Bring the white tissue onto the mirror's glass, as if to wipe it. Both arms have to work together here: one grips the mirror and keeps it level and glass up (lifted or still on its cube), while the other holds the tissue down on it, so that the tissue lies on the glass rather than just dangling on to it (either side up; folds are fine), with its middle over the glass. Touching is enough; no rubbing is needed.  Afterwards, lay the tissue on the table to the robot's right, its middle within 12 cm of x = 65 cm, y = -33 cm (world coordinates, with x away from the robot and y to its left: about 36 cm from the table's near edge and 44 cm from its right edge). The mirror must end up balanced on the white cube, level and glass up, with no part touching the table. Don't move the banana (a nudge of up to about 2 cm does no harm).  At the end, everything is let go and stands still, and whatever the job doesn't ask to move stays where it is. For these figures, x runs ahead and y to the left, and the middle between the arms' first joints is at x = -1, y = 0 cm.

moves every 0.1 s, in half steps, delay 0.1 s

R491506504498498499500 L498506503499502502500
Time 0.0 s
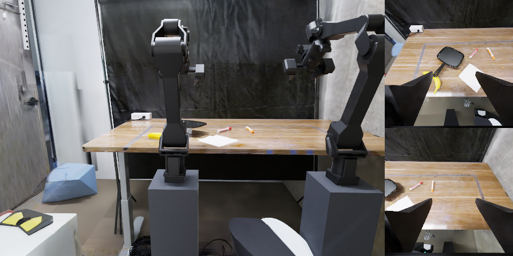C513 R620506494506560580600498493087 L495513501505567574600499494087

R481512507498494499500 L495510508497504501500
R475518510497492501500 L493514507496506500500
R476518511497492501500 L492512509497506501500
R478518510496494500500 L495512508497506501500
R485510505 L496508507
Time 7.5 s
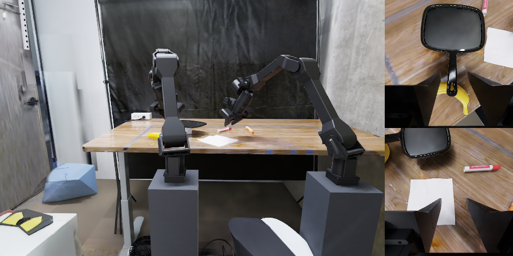C513 R551563524463582543576501565049 L478560527529590534582495443054

R498508503 L502504504500502500500
R498510503 L502504504
R498508503
R497506501500498500500 L501500503
hold
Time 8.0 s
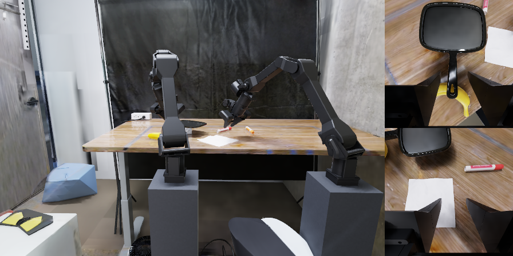C513 R550565524462582543576501565049 L478561527529590533581495442054

hold
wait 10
R500502500 L499504502
R499504502 L501508503
R499506502 L502508504
R499504502 L502508504
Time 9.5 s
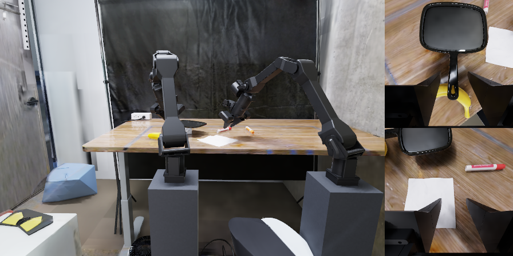C513 R550565524462582542575501566049 L478562528529590533581495442054

R499504502 L502508504499502502500
R499504502 L502508501
R498504499 L501508503
R498504499 L501506503
R500504500 L503508502
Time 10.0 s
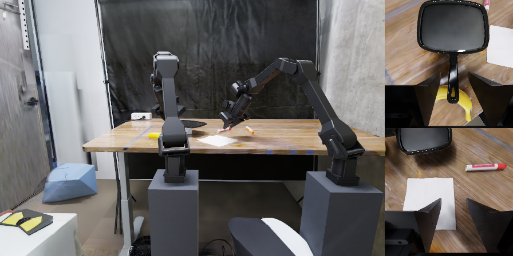C513 R550566525462582543575501566049 L479563529529590533581495441054

R501504503 L501508503
R500508500 L501510503
R500506500 L501510503
R500506500 L502506501
R500504500499498497500 L502506501
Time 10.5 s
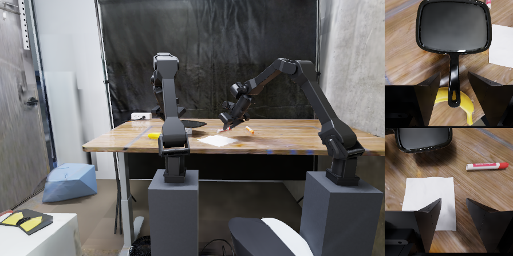C513 R549567525462582542575501566049 L480565530529590533581496441054

R500506500 L502508501
R498506499 L501510503
R499506502 L502510504
R500504500 L502506504
R502504501 L501506503
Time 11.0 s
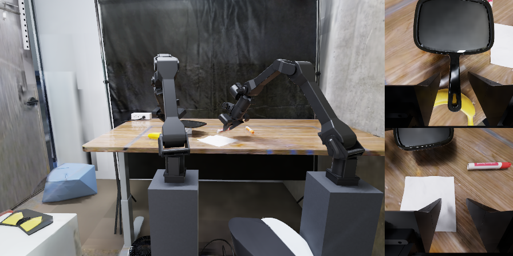C513 R549569525462583542575500567049 L480567530529590533581495441054

R499504502 L502508501
R500506500 L503510502
R498506499 L502510504
R498504499 L501506503
R500504500 L500506500
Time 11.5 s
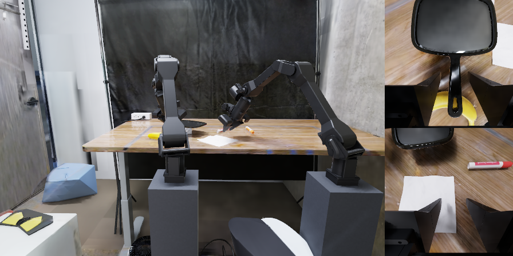C513 R549570525462583542575500567049 L481569531529590533581495441054

R502506501 L501508503
R501506503 L503510502
R500506500 L503512502
R500504500 L502506501
R500502500 L502506501
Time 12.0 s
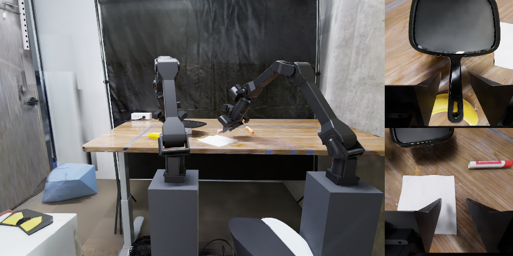C513 R549571525462583542575500567049 L481570532529590533580496441054

R498506499 L501508503
R499506502 L502510504
R500506500 L502510504
R500506500 L502506501
R502504501 L502506501
